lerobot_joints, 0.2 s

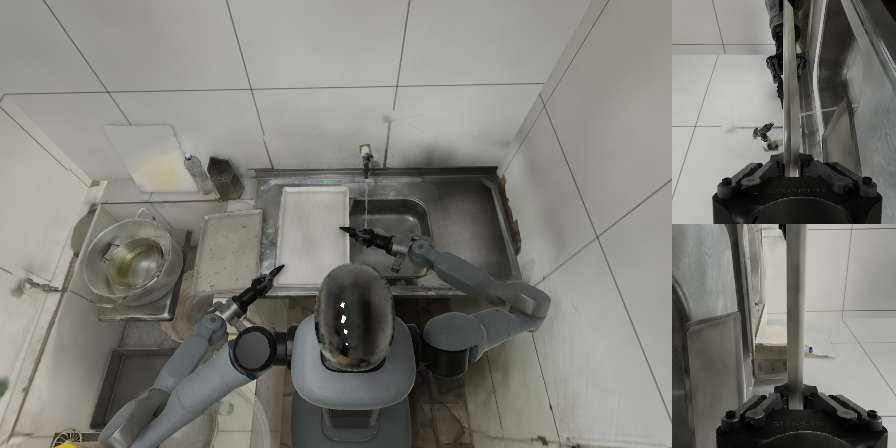R joints -25 35 -44 103 -40 21 18, 458 23 123, 34 94 0, 0 0 100, 13. L joints 142 -38 -59 -120 58 -27 -37, 312 226 123, 69 -72 0, 0 0 -100, 13. Camera -172 15 1266, 50 2 -87, 0 -100 -2
{"right_j1.pos": -24.6, "right_j2.pos": 35.3, "right_j3.pos": -43.8, "right_j4.pos": 103.0, "right_j5.pos": -39.6, "right_j6.pos": 20.7, "right_j7.pos": 17.9, "right_grip.pos": 13, "left_j1.pos": 141.7, "left_j2.pos": -38.3, "left_j3.pos": -59.4, "left_j4.pos": -120.2, "left_j5.pos": 58.0, "left_j6.pos": -27.5, "left_j7.pos": -37.0, "left_grip.pos": 13}

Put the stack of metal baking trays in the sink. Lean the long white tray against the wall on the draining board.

{"right_j1.pos": -24.6, "right_j2.pos": 35.2, "right_j3.pos": -43.9, "right_j4.pos": 103.0, "right_j5.pos": -39.6, "right_j6.pos": 20.7, "right_j7.pos": 18.0, "right_grip.pos": 0, "left_j1.pos": 141.5, "left_j2.pos": -38.2, "left_j3.pos": -59.3, "left_j4.pos": -120.1, "left_j5.pos": 57.9, "left_j6.pos": -27.5, "left_j7.pos": -37.0, "left_grip.pos": 49}
